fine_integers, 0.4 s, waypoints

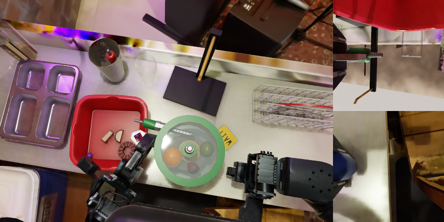R 203 -201 20, 0 0 -100, 3 100 0, 40. L 245 85 136, 92 -39 4, -2 5 100, 43. Camera 183 25 802, 22 4 -97, 17 -99 0
20326,-20137,1976,-499,-31404,41,4017,24484,8474,13609,13129,9130,8960,4253

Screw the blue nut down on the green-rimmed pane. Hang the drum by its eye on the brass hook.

20232,-20130,6391,-267,-31376,42,0,24572,8450,13780,13396,9145,9014,0
